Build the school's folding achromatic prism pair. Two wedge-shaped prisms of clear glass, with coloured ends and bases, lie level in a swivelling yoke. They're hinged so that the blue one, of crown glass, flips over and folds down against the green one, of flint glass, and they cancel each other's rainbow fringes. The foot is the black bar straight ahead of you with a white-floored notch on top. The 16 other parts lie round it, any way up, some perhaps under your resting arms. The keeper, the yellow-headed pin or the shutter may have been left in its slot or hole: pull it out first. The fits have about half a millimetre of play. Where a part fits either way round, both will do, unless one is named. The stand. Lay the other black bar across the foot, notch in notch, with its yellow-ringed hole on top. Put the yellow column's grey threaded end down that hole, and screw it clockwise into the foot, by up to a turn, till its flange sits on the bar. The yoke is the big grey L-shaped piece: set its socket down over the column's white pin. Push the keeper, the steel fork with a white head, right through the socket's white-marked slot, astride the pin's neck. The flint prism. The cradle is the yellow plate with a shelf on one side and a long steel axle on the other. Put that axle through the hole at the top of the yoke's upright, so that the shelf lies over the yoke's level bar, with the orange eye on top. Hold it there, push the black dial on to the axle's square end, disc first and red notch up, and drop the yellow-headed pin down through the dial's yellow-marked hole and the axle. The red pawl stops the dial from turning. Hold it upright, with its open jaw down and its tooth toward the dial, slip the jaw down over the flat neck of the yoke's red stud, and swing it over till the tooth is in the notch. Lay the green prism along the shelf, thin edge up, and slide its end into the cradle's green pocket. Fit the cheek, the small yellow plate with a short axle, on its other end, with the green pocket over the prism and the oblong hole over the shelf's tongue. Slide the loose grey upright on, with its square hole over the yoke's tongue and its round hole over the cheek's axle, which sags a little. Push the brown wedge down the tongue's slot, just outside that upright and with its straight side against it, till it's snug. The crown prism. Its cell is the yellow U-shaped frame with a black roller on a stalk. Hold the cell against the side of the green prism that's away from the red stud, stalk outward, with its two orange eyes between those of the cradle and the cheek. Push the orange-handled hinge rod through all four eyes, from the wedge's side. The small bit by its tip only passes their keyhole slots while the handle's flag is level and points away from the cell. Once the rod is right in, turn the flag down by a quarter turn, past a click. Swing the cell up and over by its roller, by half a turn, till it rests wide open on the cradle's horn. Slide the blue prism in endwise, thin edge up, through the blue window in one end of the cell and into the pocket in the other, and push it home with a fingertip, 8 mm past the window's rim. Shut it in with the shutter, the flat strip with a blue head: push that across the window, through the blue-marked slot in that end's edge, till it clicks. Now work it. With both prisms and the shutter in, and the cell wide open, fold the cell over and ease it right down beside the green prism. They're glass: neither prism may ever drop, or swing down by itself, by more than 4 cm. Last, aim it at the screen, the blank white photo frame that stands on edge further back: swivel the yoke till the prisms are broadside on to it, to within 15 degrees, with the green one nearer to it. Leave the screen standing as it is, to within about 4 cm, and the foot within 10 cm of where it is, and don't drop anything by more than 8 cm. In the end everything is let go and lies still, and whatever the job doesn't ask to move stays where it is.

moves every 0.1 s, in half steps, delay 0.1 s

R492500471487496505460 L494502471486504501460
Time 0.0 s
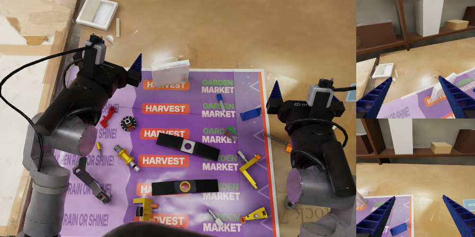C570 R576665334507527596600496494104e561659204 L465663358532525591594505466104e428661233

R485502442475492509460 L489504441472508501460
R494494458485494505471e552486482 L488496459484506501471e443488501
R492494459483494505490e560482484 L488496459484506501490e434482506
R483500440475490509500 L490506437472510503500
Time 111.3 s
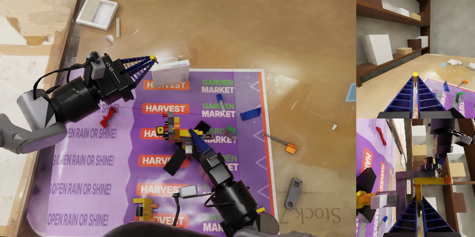C570 R507679307443499582501400500011e591639225 L487653343586492551551505414010e391613269

L514498446498522509490
L510498447498522511490
L508498435497524515490
L506496444496520513490
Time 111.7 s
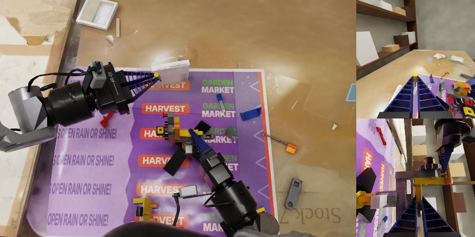C570 R507679307443499582501400500011e591639225 L490653330594501535535506406010e389606270

L507496442496520513490
L506500434497522515490
L506498444496520511490
L506498448496518511490
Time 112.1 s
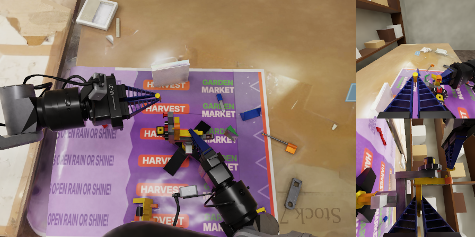C570 R507679307443499582501400500011e591639225 L491653317597512520519506402010e387597269

L505498450498518511490
L504498456498516509490
L503498465498512509490
L502496479499508504490
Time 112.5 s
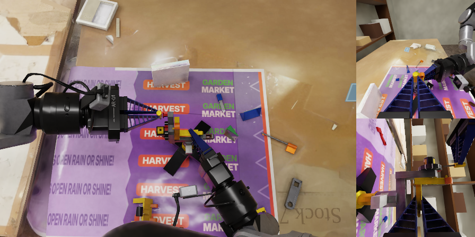C570 R507679307443499582501400500011e591639225 L492653307598520507507504400010e387592269

L502506491
L501514496500502502490
L499516494
L500514498
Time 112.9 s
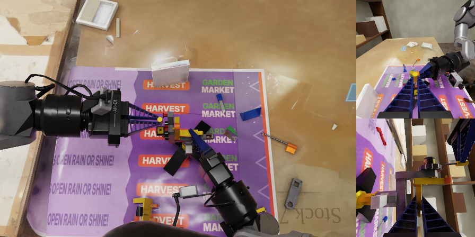C570 R507679307443499582501400500011e591639225 L492655304598521504503503400010e387592270

L500516498500502500490
L500516498
L499514496500502502490
L500508498
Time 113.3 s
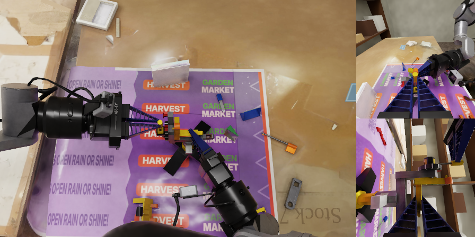C570 R507679307443499582501400500011e591639225 L492658303598522503502503400010e387593270

hold
hold
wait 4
L500506500496498501491
L496512501494498501491
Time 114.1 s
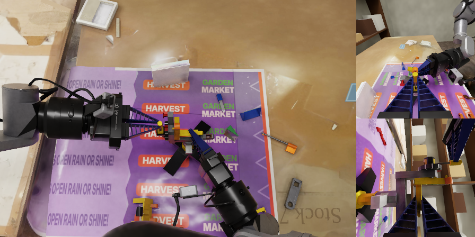C570 R507679307443499582501400500011e591639225 L492659303597523503502503400010e388594271

L496510501
L498510500
L500514500
L498512500
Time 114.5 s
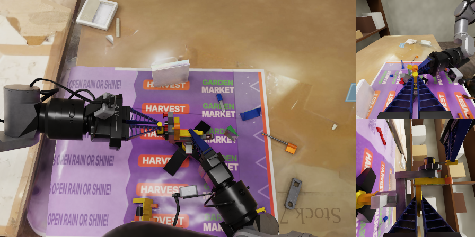C570 R507679307443499582501400500011e591639225 L491661303597523503503501400010e388595271

L498512498
L498514500
L500510500
L498512500
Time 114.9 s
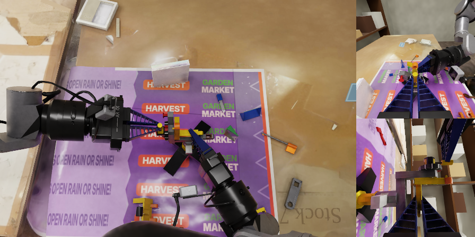C570 R507679307443499582501400500011e591639225 L491663304597523503502501400010e389596272

L498514500
L498512498
L500510498
L500514500
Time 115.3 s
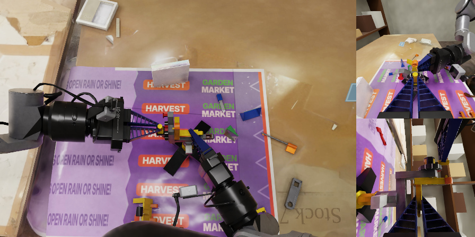C570 R507679307443499582501400500011e591639225 L491665304597523503503501400010e389598272

L500512500
L498508498
L498506498
L500504500
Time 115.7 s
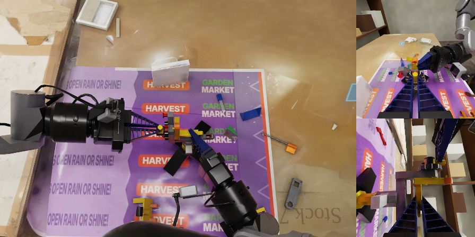C570 R507679307443499582501400500011e591639225 L491667304597523503503501400010e390599272

L500504500
L500504498
L500504498
L498504498
L498504498
L500504498
L500504498
L498504498
L498504498
L498504498
L500504498
L500504498
L498504498
L498504498
L500504498
L500504498
L498504498
L498504498
L500504498
L500504498
L498504498
L498504498
L500504498
L500504498
R500500500500500500514 L498504498500498500520
R500500500500500500510 L498504498500498500520
R500500500500500500506 L500502500498500500514
